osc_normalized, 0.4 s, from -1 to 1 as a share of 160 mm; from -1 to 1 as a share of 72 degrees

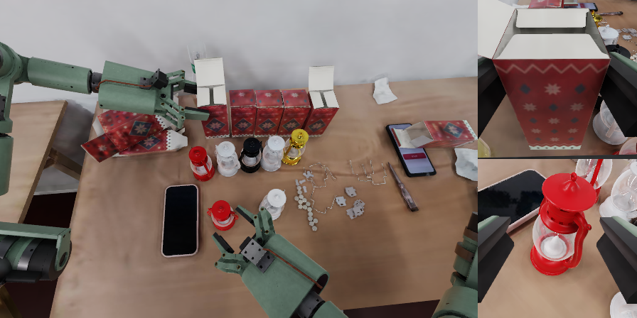R 274 120 94, 64 55 -54, 71 -68 15, 58. L 529 171 163, 7 -92 -38, -100 -7 0, 57. Camera 201 106 551, 43 -2 -90, -3 -100 0

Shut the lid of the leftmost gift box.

[0.130, -0.014, 0.350, 0.016, 0.060, 0.194, -0.64, 0.000, 0.000, 0.000, 0.000, 0.000, 0.000, -0.18]
